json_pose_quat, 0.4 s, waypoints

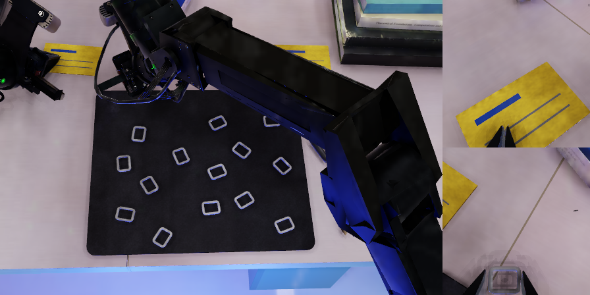R 486 54 28, 49 27 -83, 49 -87 0, 24. L 515 193 12, 60 -49 -63, -64 -77 -1, 0. Camera 4 -7 703, 46 -7 -89, -4 -100 5
{"right": {"position": [0.486, 0.054, 0.028], "rotation": [0.072, -0.926, -0.241, -0.281], "gripper": 0.024}, "left": {"position": [0.515, 0.193, 0.012], "rotation": [0.141, 0.850, -0.307, 0.405], "gripper": 0.000}}

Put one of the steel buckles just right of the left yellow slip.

{"right": {"position": [0.506, 0.064, 0.024], "rotation": [0.083, -0.919, -0.264, -0.281], "gripper": 0.000}, "left": {"position": [0.510, 0.196, 0.002], "rotation": [0.136, 0.861, -0.300, 0.387]}}
